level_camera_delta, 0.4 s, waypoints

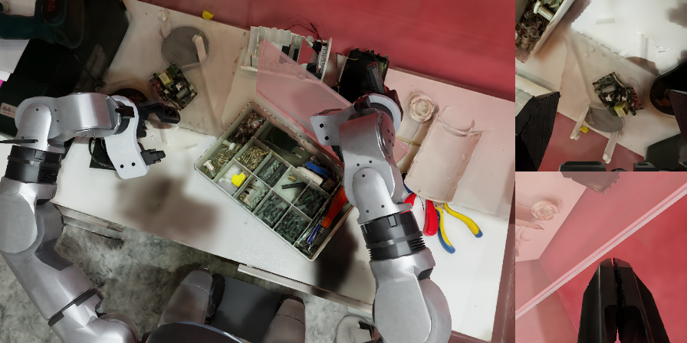R 186 547 259, 35 64 68, -42 -54 73, 0. L -177 644 245, 28 92 28, -94 32 -10, 81. Camera 760, 0 97 25, 100 0 0

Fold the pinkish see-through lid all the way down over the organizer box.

R500500500 L501499500500500499501
